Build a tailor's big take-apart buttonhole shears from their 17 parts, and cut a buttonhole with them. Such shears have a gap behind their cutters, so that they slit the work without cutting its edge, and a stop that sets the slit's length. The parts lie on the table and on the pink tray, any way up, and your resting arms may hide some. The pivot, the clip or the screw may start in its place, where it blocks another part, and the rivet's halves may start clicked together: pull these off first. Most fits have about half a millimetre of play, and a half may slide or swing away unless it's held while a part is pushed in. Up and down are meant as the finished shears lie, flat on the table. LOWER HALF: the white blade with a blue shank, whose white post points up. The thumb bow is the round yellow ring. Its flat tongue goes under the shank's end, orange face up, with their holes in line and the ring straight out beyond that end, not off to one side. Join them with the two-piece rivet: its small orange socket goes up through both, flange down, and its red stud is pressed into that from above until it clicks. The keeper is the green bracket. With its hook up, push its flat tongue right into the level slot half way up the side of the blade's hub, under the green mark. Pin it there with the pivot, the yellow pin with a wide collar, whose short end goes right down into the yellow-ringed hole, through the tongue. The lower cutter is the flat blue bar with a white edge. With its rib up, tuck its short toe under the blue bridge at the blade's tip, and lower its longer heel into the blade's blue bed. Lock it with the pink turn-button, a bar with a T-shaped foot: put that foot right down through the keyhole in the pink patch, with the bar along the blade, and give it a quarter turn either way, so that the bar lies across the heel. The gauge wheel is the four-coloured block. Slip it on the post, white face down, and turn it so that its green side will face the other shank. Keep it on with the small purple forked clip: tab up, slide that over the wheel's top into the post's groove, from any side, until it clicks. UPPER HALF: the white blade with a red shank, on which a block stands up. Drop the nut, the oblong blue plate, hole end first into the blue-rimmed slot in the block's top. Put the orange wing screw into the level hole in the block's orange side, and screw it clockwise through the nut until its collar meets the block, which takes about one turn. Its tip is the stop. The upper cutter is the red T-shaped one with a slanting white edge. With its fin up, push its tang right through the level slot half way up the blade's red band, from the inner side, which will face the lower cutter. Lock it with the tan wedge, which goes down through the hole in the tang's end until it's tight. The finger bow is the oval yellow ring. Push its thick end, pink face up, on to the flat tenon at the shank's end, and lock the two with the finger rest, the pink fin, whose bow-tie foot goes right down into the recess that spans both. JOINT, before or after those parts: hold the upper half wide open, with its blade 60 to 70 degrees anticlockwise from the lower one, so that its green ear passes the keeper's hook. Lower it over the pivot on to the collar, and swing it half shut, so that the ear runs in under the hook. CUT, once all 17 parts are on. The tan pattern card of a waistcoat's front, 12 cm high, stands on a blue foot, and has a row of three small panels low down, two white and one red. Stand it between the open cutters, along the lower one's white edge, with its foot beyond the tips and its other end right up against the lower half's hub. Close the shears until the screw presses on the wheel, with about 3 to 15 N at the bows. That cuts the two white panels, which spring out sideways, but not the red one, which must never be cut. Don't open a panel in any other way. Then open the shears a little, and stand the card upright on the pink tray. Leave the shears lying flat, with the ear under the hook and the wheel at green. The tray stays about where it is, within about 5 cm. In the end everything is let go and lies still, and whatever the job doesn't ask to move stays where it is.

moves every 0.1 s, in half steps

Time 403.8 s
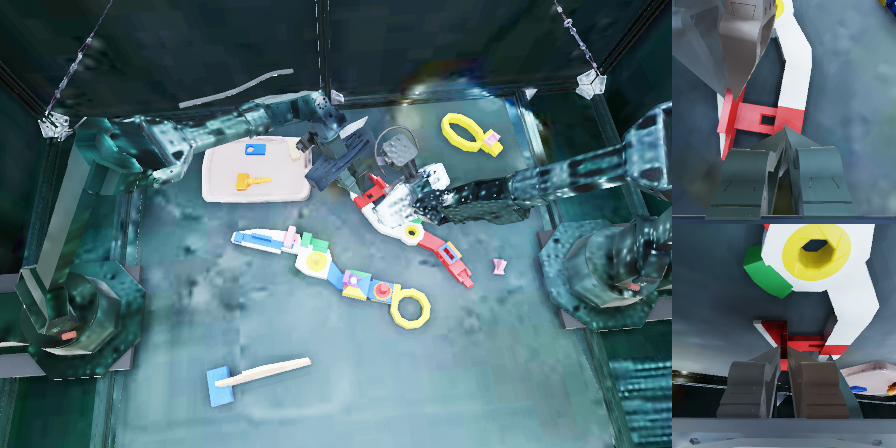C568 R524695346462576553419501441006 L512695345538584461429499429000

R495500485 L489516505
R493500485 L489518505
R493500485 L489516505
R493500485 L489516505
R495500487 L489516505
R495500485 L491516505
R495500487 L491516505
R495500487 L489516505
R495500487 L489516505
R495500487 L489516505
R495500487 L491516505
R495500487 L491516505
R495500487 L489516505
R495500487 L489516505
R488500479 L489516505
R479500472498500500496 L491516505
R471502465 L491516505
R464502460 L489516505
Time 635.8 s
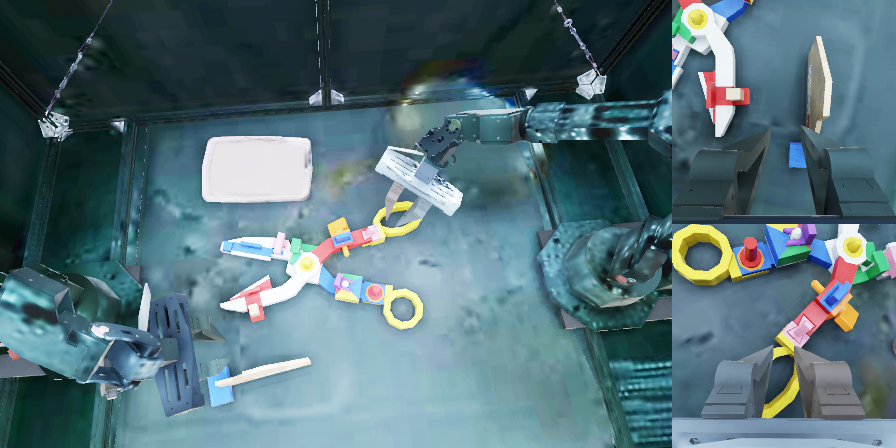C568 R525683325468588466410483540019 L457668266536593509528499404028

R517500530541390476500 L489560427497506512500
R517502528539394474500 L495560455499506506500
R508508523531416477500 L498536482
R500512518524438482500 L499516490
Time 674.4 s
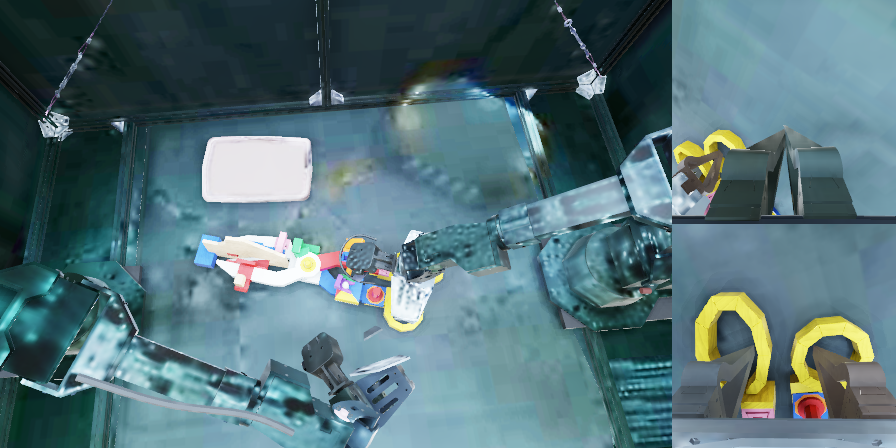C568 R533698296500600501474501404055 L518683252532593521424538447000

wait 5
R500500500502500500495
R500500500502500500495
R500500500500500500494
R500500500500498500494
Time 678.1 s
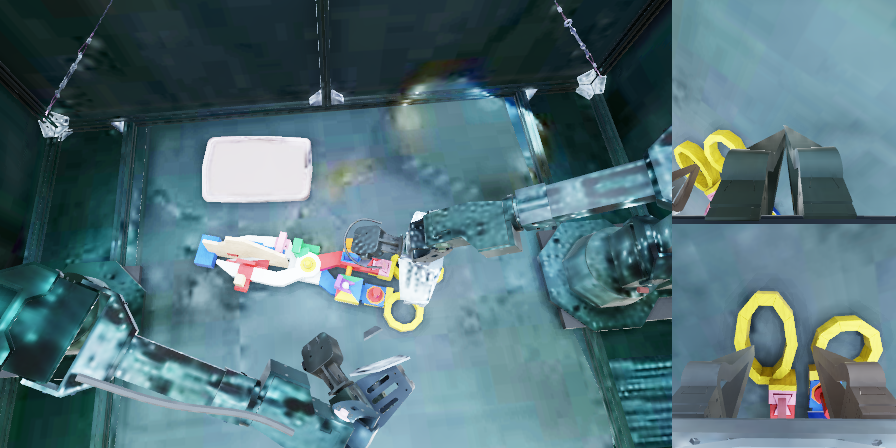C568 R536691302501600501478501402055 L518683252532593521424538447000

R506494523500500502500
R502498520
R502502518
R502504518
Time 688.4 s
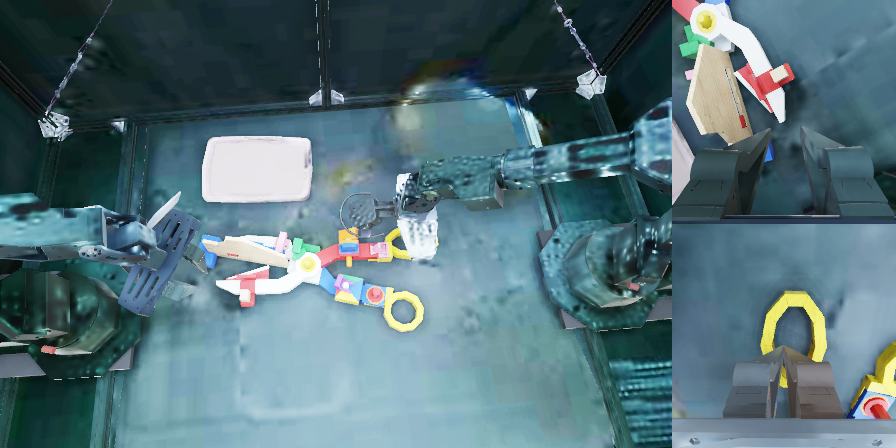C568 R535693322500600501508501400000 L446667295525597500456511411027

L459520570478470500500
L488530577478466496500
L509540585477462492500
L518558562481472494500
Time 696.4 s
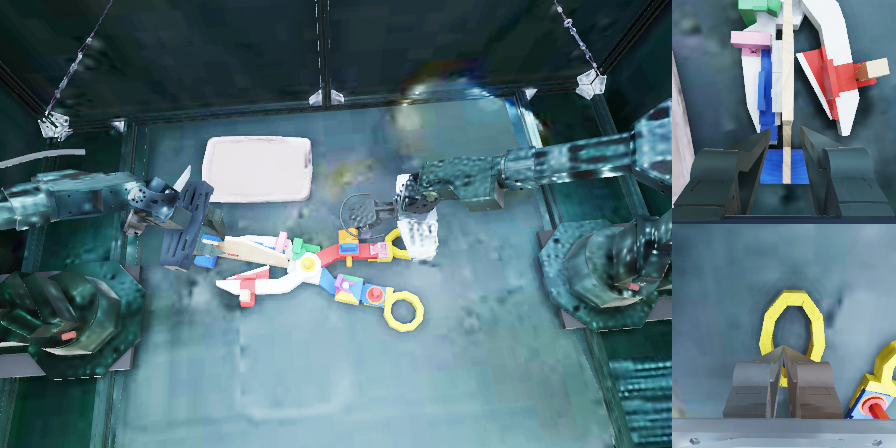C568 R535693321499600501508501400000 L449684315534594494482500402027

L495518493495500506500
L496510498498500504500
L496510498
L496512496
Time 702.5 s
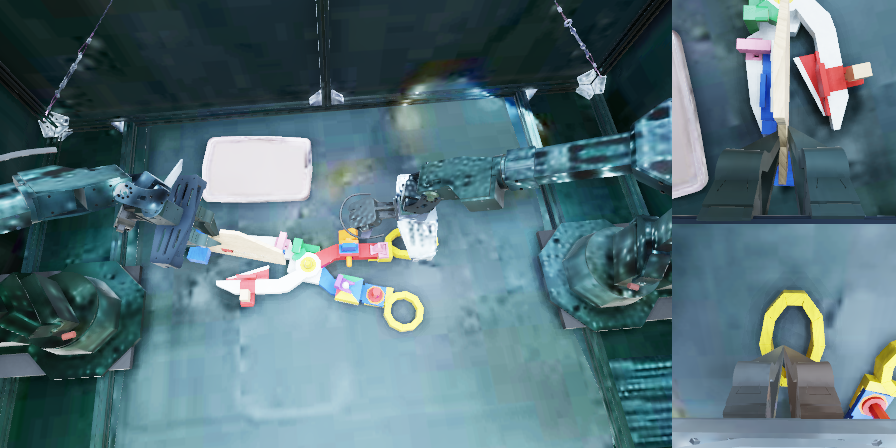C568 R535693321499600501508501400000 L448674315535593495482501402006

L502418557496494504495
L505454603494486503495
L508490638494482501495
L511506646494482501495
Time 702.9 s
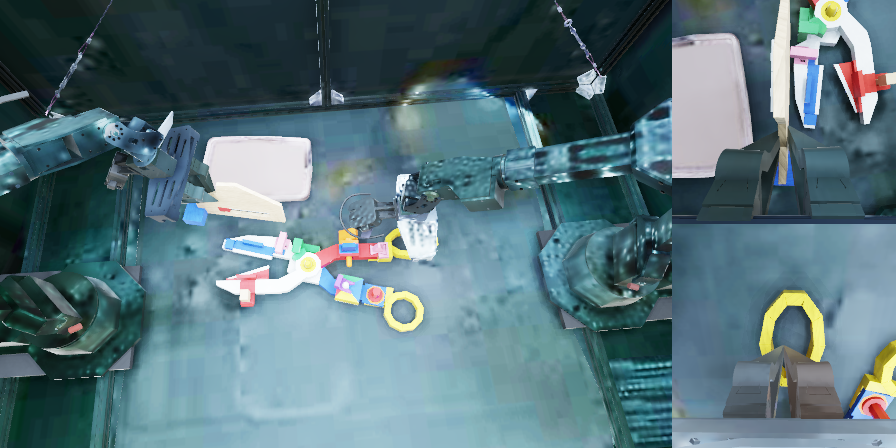C568 R535693321499600501508501400000 L448664329536593497488501401006

L513520644494484499495
L514528642494484499495
L513548628494486497495
L512562614496488498495
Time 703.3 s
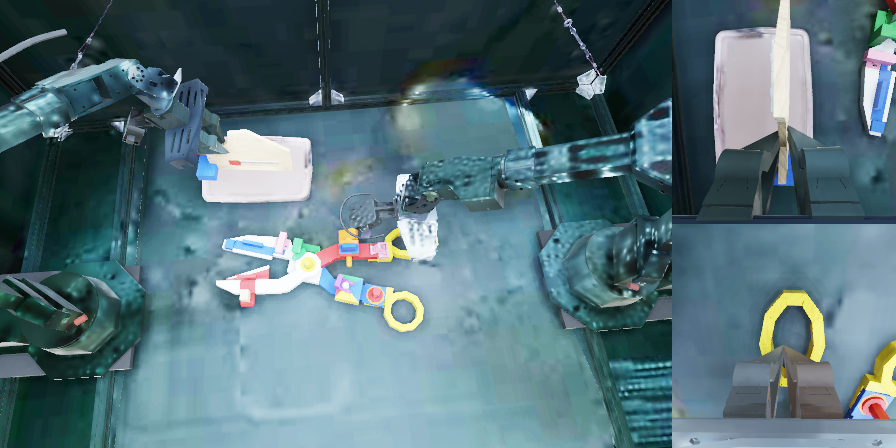C568 R535693321499600501508501400000 L450667354537593500497501400006

L509570569496492500495
L507574531496496500495
L505552507
L502536498494498501495
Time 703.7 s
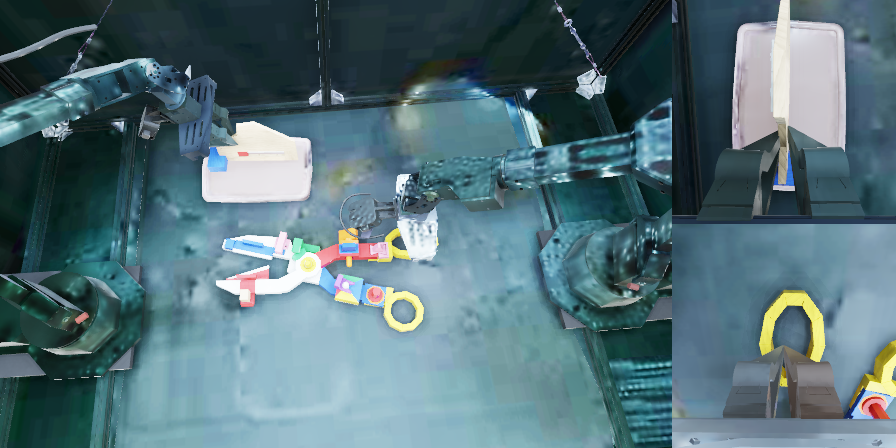C568 R535693321499600501508501400000 L451675363538592502500502400006

L501526494492498501495
L499524494492500501495
L499524494494500501495
L499522494494500501495
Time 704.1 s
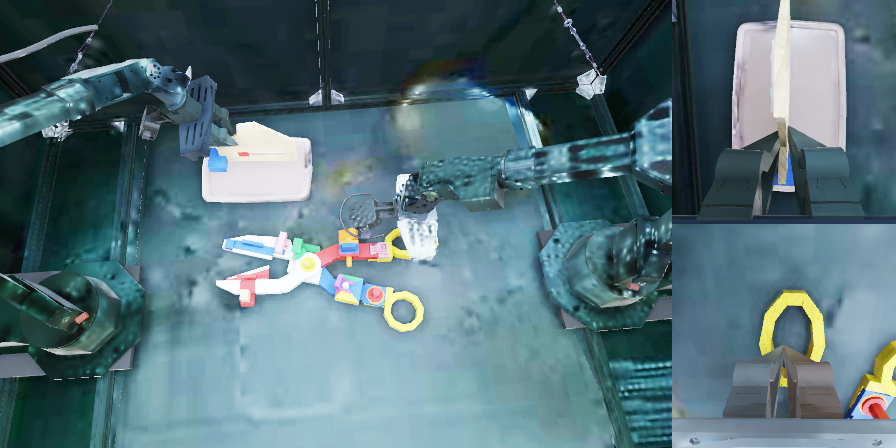C568 R535693321499600501508501400000 L451675363538592502501501400006

L499522494494500503495
L501522494494500501495
L501522494494500501495
L501522494494500501495
L501522494494500501495
L501522494494500501495
L501522494494500501495
L499536494494500501495
L499546494494500503495
L499542494494498501495
L499536494
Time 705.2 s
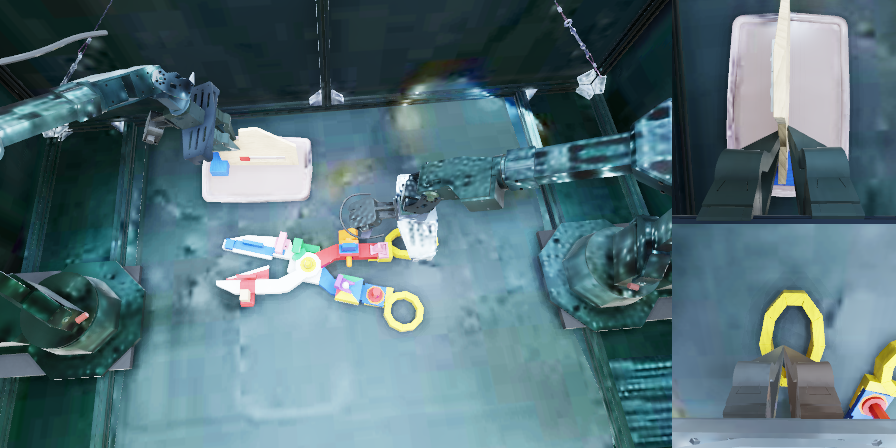C568 R535693321499600501508501400000 L451680363538593501501500400006

L499534494
L498532496
L498530496
L498528496
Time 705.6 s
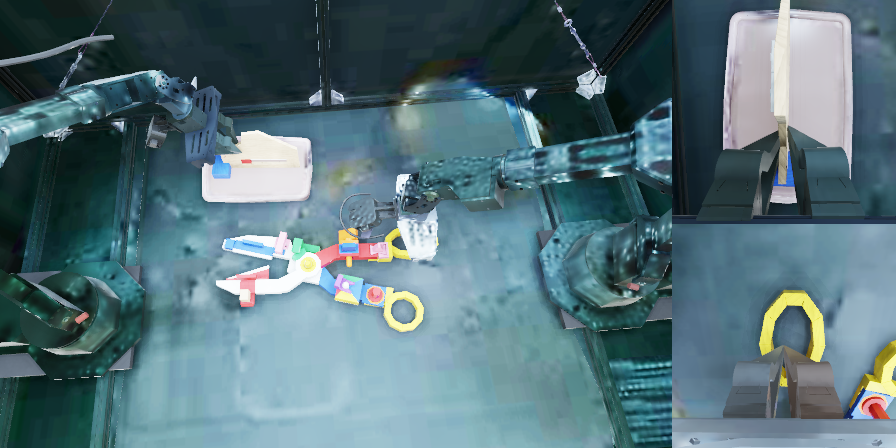C568 R535693321499600501508501400000 L452682363538592501501500400006

L497532494
L495534493
L495532493496500504495
L493530491493500505495
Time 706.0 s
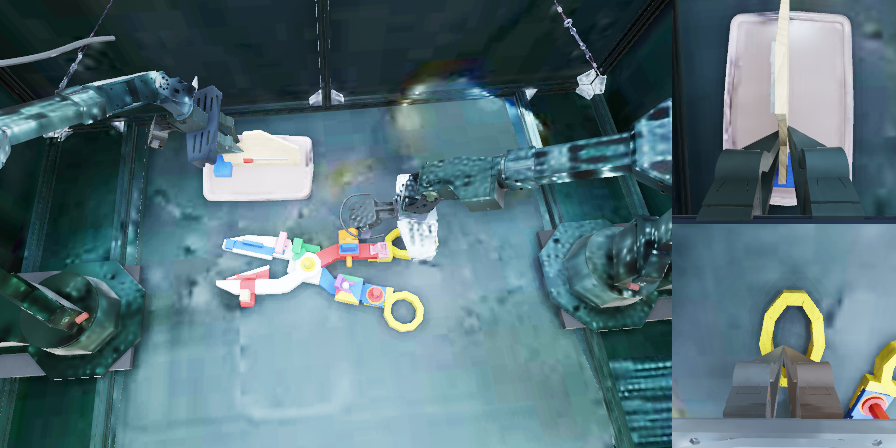C568 R535693321499600501508501400000 L452682364540592502501501400006

L493530491493500505495
L493530491493500505495
L493532489493500505495
L493530489493500505495
L493530489493500505495
L493530489493500505495
L493532489493500505495
L493530489493500505495
L493530489493500505495
L493530489493500505495
L493530489493500505495
L493530489493500505495
L493530489493500505495
L493530489493500505495
R500482500 L493526491493500505495
R498460500 L495520493496500504495
R512444501 L493522491495500506525
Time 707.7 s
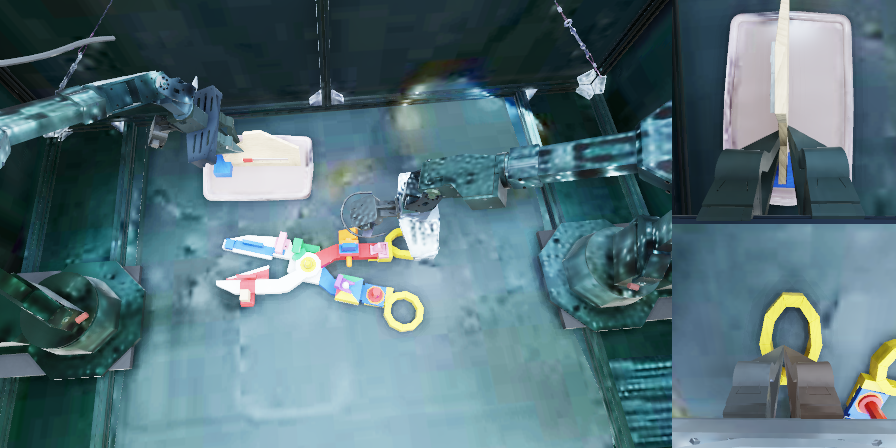C568 R536690321501600501508501400000 L452682364539592502501502400008

R521434506 L493522491493500505525
R535430508 L497520492494500503518
R547432509 L499518494
R543450508 L499516494
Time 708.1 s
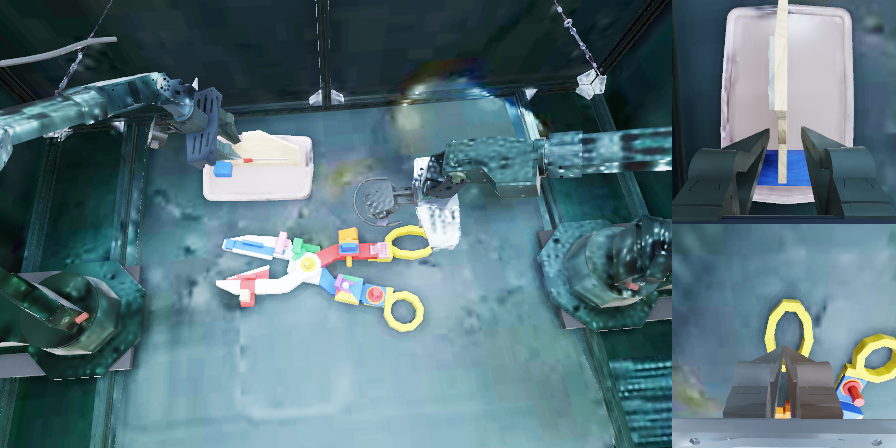C568 R540677321499600501509501400000 L452683363538592501501501400029

R540462506 L493502493
R536466506 L489488493
R528476505 L484468494
R516492504 L482452498
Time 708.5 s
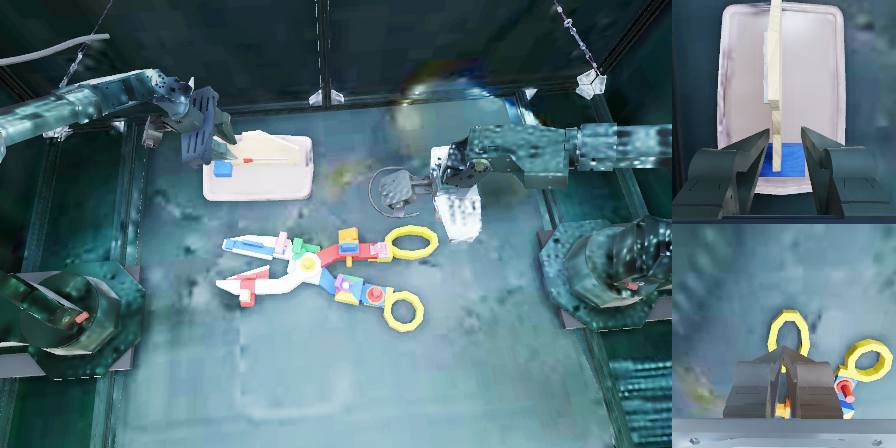C568 R545671322498600501509501400000 L450680362537593499500499400029

R508502503 L482442500
R506504505 L482440502
R506504505 L482446500
R504504504 L488466501
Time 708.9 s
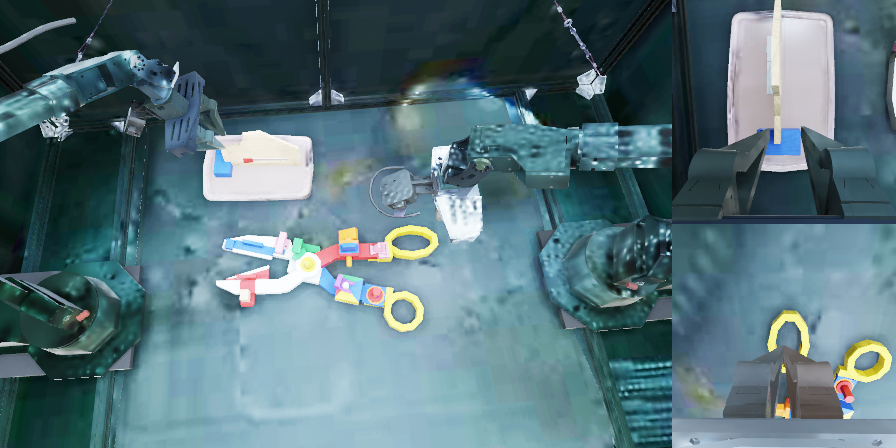C568 R545671322499600501509501400000 L446671362537593499500499400029

R504504502 L492472501
R504504502 L494474503
R504504502 L494474503
R504504502 L494478503
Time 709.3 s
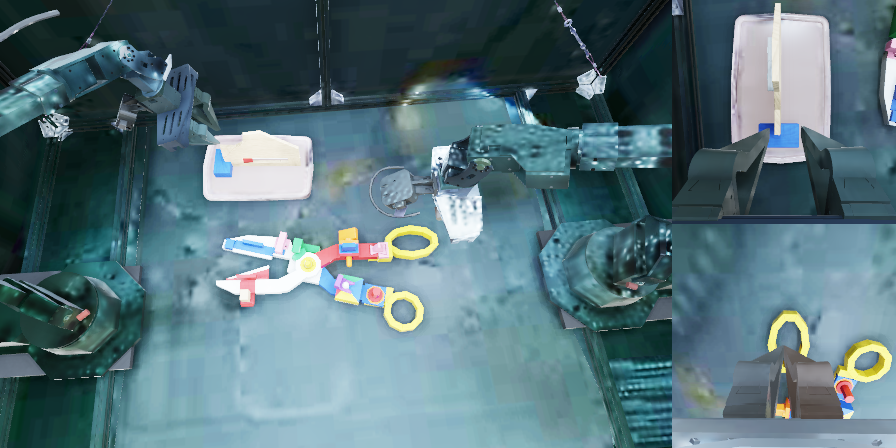C568 R545671322499600501509501400000 L445667362537593499500499400029

R504504502 L494480503
R504504502 L496480504
R504504502 L496482504
R502504502 L496482504
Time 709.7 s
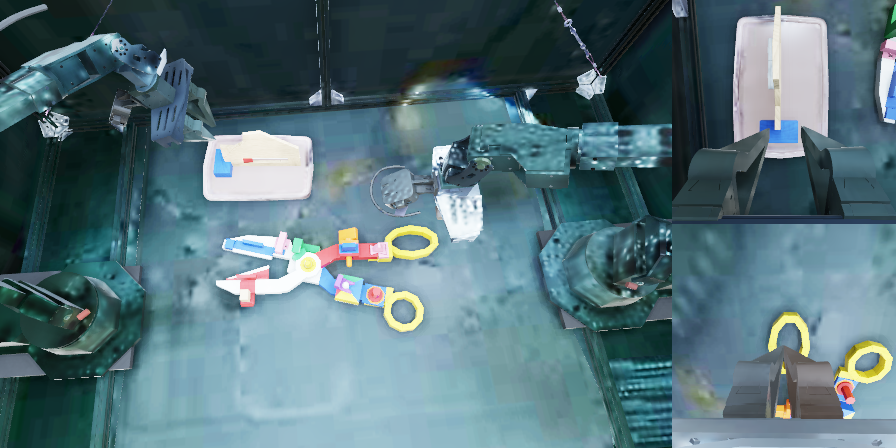C568 R546672322499600501508501400000 L444664362537593499500499400029

L498488504
L498494504
L500498504
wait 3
L502498504
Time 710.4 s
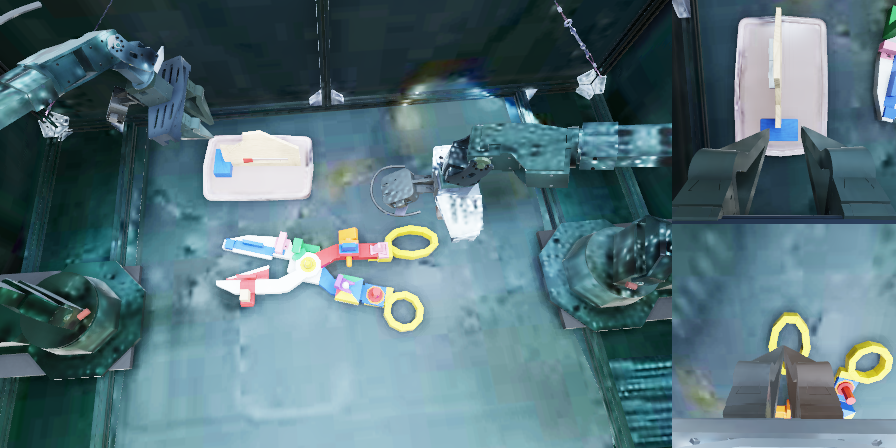C568 R546672322499600501508501400000 L444662362537593499500499400029

hold
hold
hold
hold
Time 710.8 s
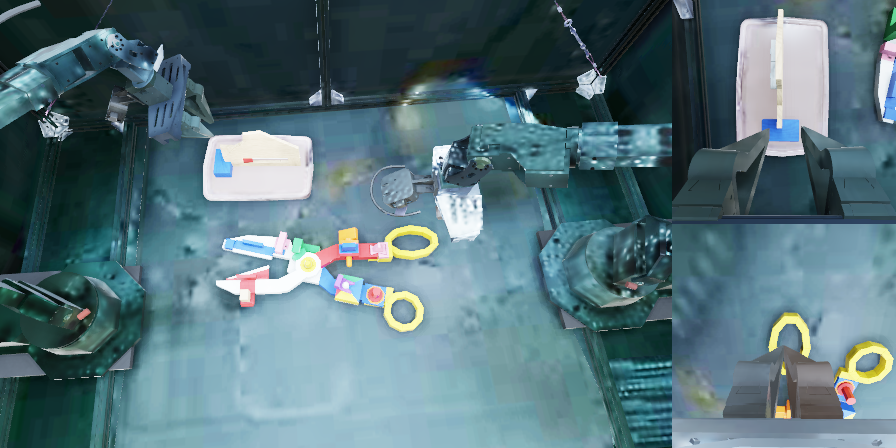C568 R546672322499600501508501400000 L444662362538593500501499400029

L498504498
L498504498
hold
hold
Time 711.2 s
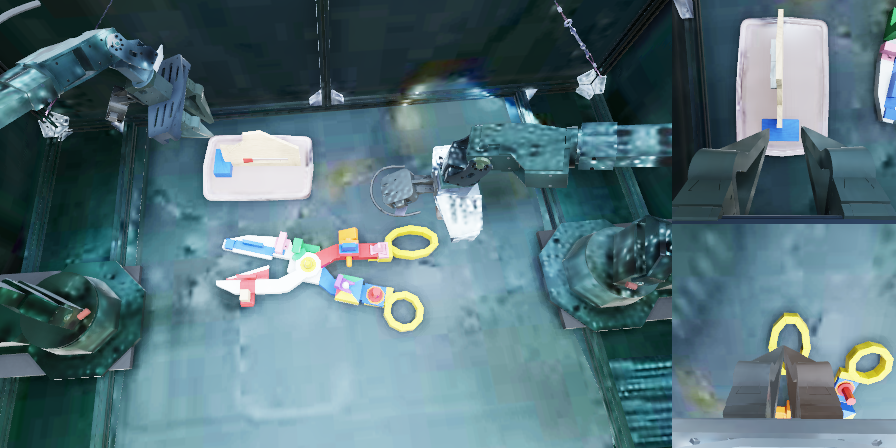C568 R546672322499600501508501400000 L444662362538593500501499400029

done
